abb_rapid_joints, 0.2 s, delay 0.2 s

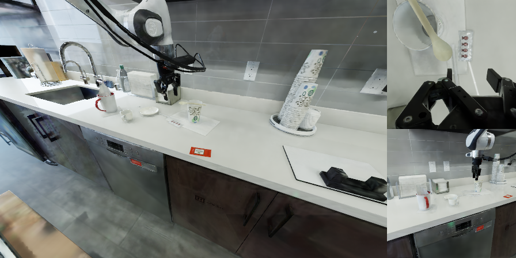R joints -9 19 0 -96 -1 125 -82, 687 -108 158, 14 -4 -99, -95 28 -15, 62. Camera 162 -456 359, 78 32 -53, 40 -91 4
MoveAbsJ [-8.9,19.1,0.2,-95.6,-0.9,125.2,-82.2], vmax, fine, tool0;
g_MoveTo 61.5;

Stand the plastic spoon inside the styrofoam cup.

MoveAbsJ [-16.1,27.4,1.6,-82.1,4.1,119.6,-105.9], vmax, fine, tool0;
g_MoveTo 61.8;
